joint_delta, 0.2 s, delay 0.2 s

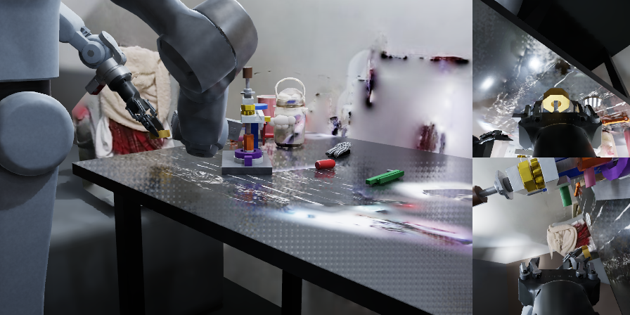R joints -38 47 -48 92 141 -16 -28, 428 63 156, 44 89 5, -22 17 -96, 68. L joints -15 -17 95 -100 111 -8 -18, 442 220 58, 32 -58 -75, 79 60 -13, 54. Camera -278 -1018 304, 61 76 -22, 78 -62 0

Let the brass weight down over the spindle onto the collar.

R497532514441498466475501 L549501487522388614461459
